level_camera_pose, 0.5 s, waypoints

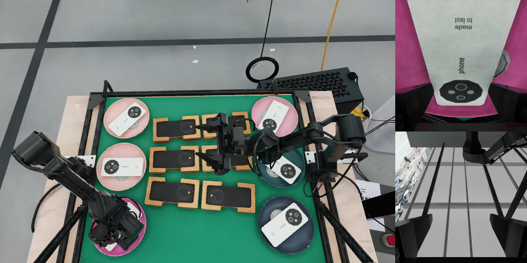R -9 685 293, -91 -41 -1, 1 1 -100, 80. L -321 970 56, -27 91 -32, 78 1 -63, 74. Camera 989, -2 91 42, 100 2 0
R498671323409459499501501400080 L420743264473591468578501437074

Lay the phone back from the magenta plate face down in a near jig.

L424731267481588457583492445033
